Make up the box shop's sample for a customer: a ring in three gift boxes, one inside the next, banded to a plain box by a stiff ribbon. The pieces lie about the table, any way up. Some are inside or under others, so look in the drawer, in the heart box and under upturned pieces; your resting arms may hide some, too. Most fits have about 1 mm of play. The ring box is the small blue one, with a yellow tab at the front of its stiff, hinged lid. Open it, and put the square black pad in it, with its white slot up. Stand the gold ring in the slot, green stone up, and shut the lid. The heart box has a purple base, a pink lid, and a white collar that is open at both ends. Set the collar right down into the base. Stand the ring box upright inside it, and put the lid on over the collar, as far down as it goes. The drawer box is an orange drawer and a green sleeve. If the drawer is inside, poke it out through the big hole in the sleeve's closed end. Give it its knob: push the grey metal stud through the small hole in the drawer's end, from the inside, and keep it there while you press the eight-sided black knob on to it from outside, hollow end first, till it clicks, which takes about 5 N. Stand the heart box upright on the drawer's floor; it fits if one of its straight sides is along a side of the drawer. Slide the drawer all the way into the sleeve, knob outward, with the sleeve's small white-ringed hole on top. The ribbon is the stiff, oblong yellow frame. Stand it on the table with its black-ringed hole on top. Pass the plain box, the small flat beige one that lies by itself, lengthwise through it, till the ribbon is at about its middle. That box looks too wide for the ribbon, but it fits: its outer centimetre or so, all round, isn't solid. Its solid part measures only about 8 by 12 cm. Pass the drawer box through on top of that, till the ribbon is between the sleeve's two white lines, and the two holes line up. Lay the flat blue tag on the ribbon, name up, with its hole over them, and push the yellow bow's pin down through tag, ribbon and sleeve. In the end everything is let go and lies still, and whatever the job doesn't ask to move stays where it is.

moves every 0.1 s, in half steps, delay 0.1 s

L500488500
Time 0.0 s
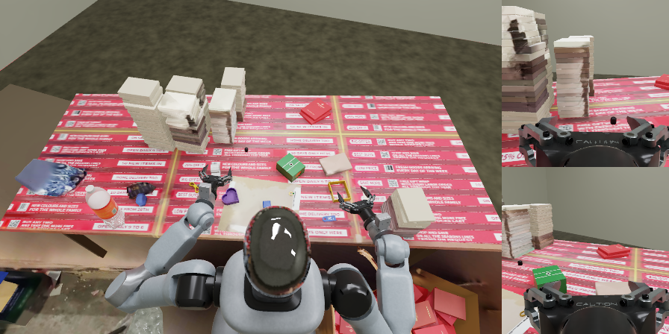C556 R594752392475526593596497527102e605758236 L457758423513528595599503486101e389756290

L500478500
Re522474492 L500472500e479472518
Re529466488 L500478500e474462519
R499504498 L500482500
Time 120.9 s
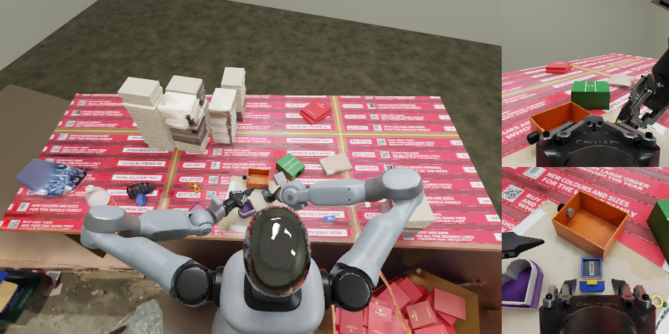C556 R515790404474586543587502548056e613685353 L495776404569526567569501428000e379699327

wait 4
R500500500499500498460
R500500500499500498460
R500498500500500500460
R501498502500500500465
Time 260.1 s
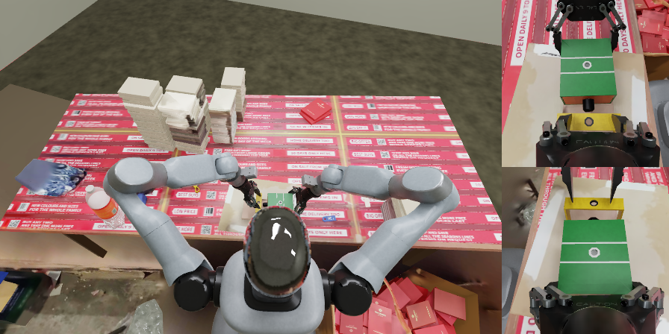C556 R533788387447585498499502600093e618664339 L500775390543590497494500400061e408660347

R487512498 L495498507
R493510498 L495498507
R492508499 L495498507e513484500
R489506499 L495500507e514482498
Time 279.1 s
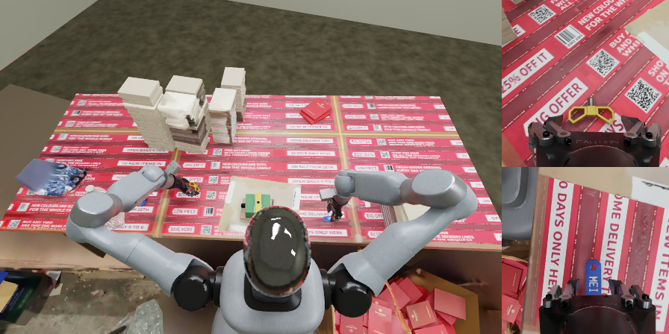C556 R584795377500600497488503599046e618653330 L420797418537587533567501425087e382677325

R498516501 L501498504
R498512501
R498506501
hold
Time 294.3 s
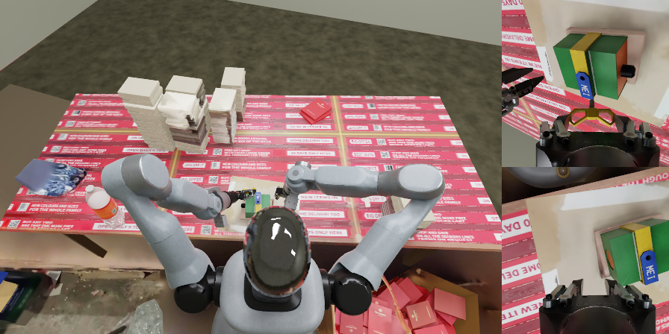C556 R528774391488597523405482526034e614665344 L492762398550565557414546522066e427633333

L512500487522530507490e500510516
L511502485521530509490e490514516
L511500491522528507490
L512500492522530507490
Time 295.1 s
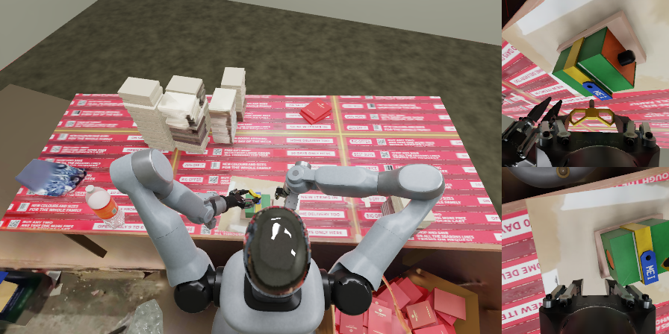C556 R528774391488597523405482526034e614665344 L499760392569553549434520572066e427638339

L512504492523530509490e458526507
L512502495524528506490e443532504
L510506499517520504490
L506512500510512502490
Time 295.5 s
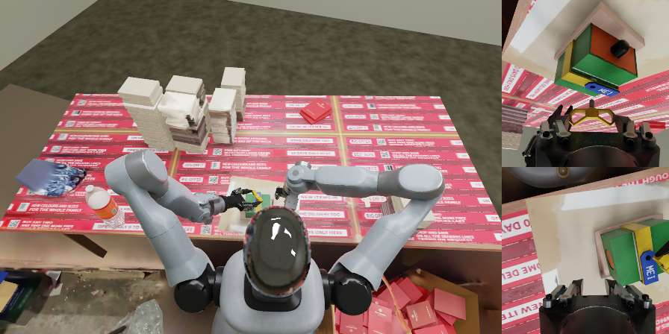C556 R528774391488597523405482526034e614665344 L502761390575551543448505585066e422642341

L504514499507510502490e464528507
L503514500506506500490e452534502
L501512504
L501512502
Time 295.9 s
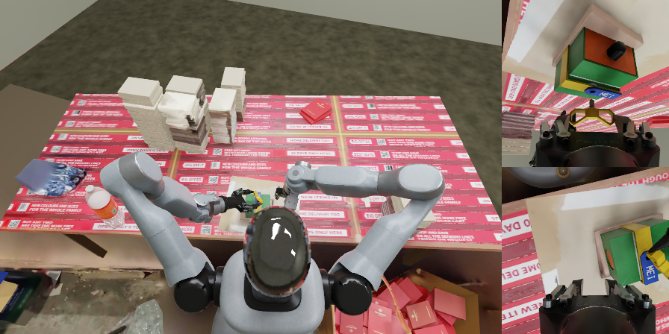C556 R528774391488597523405482526034e614665344 L503764389577550540453500588066e417646342

L501506502e469520495
Le468516490
hold
hold
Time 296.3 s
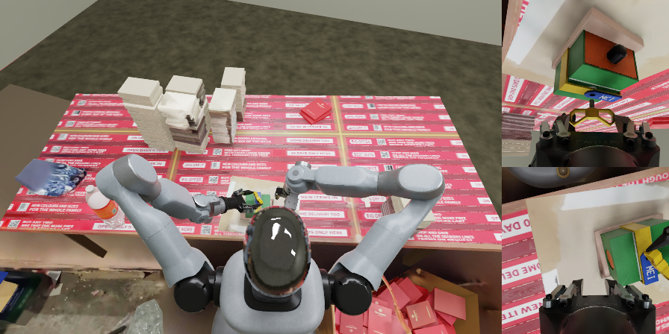C556 R528774391488597523405482526034e614665344 L503765389577550541453500588066e413649342

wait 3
L497504500500498500490
L497510500499496498490
L499512498e457534492
L500510497e443540485
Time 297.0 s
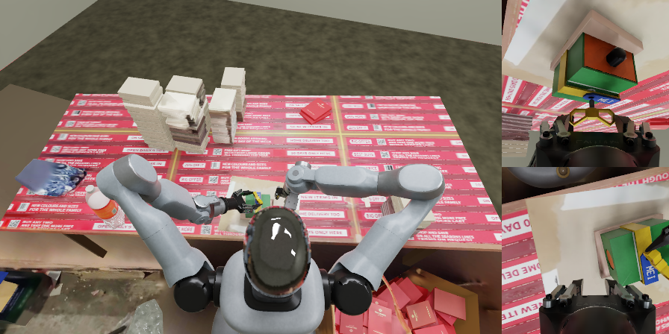C556 R528774391488597523405482526034e614665344 L502766389576550541452501588066e412651342

L500506503
L501510502
L501506502e474524494
Le474518491
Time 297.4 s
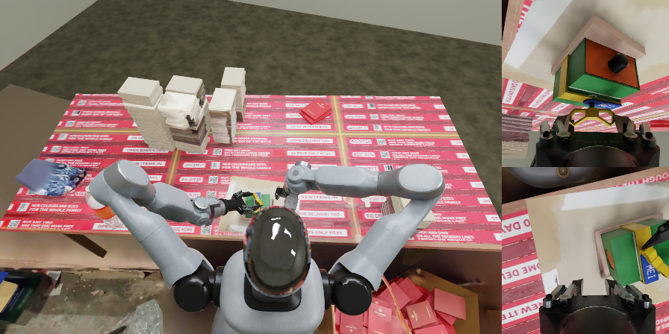C556 R528774391488597523405482526034e614665344 L502768389576550541452501588066e405656341

hold
hold
L500506500
L500510500
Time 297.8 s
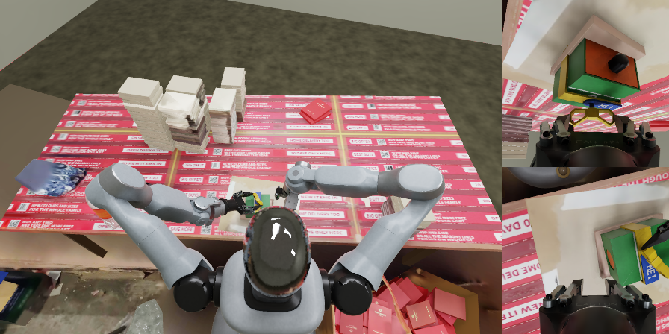C556 R528774391488597523405482526034e614665344 L502769389576549542452501588066e402659340

L500512500e465534490
L500510500e456542482
L498504501
hold
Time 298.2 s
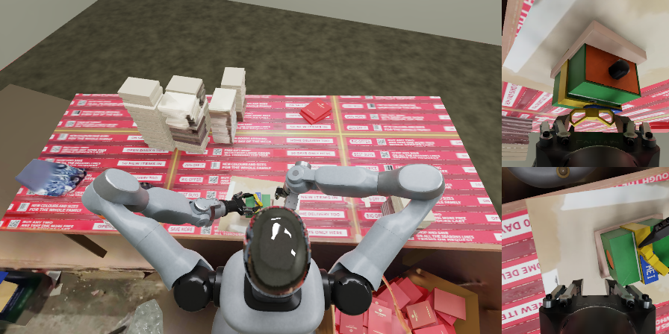C556 R528774391488597523405482526034e614665344 L502770389577549542452501588066e397663339

hold
hold
L498502501501500502514
L500502500500500500512
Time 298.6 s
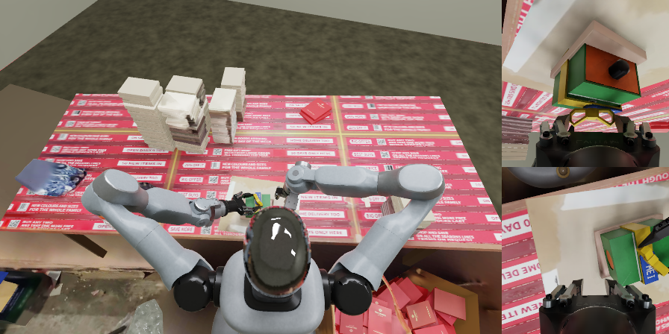C556 R528774391488597523405482526034e614665344 L502771389576549542452501588067e397664338

L500500500500500500509
hold
hold
hold
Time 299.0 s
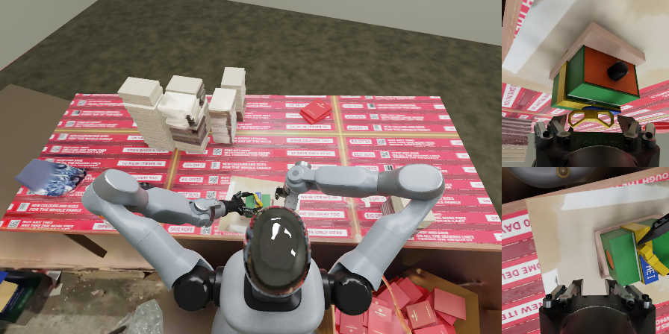C556 R528774391488597523405482526034e614665344 L502771389576549542452501587076e396664338

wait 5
L482490489
L469480482
L470482483e456504443
L482460489e461494433
L490434495
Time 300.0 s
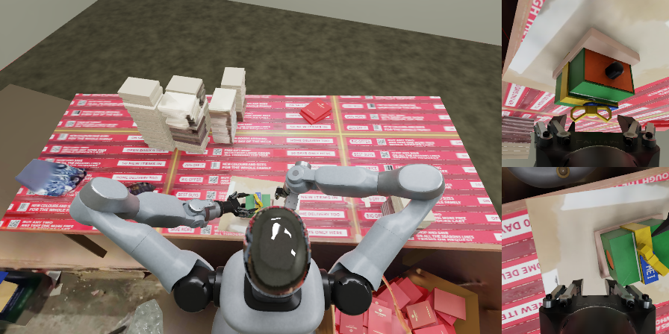C556 R528774391488597523405482526034e614665344 L497767387576550542452500588076e392662330

L499450498
L500486497
L499504498
hold
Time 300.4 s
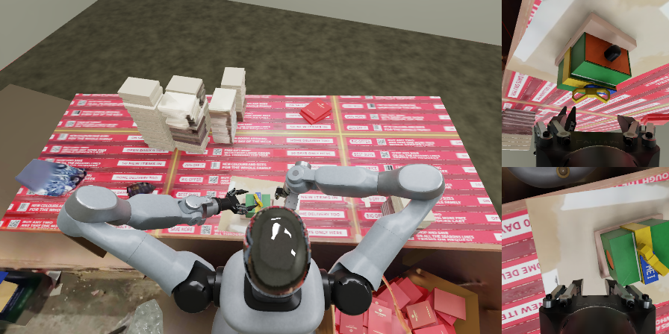C556 R528774391488597523405482526034e614665344 L497759386576549542452500588076e389659322

hold
hold
hold
hold
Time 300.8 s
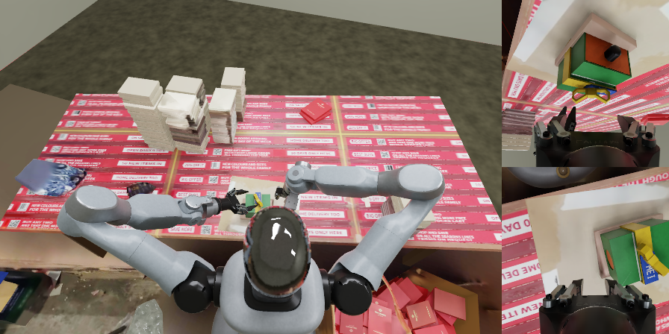C556 R528774391488597523405482526034e614665344 L497760386576549542452500588076e389659322

hold
hold
hold
hold
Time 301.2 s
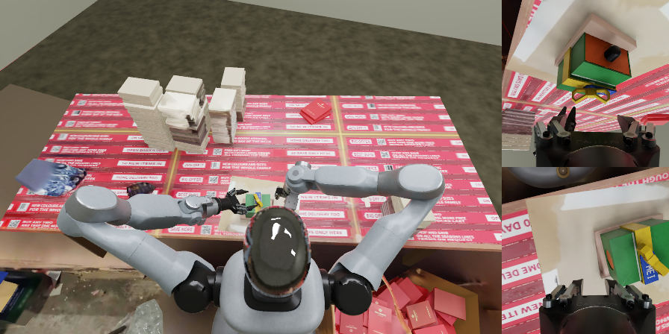C556 R528774391488597523405482526034e614665344 L497760386576549542452500588076e389659322

hold
hold
hold
hold
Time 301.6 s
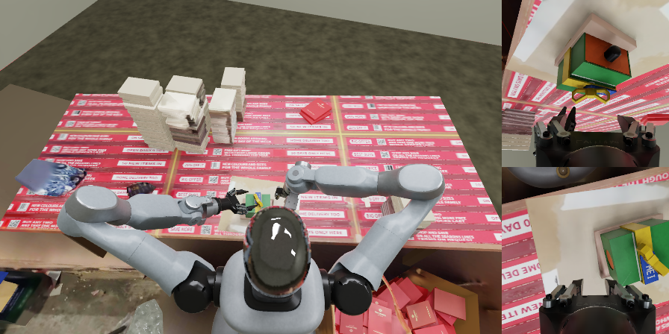C556 R528774391488597523405482526034e614665344 L497760386576549542452500588076e389659322

done
